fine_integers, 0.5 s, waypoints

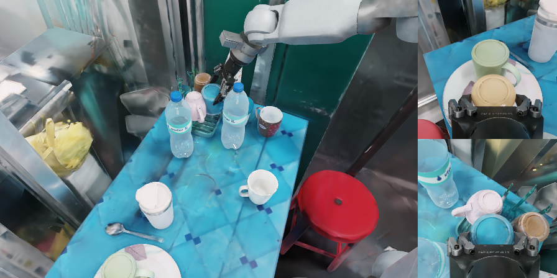R 702 -279 142, 35 31 -88, 82 -56 13, 80. L 386 281 62, 69 -8 -72, -14 -99 -2, 80. Camera 209 239 780, 44 -45 -78, -71 -70 0
70170,-27936,14190,-25871,-14195,-7121,7983,38564,28120,6174,28746,-2140,11728,8034

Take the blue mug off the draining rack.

70284,-27909,14413,-25863,-14171,-7192,3471,38616,27947,6403,28705,-2101,11672,10166
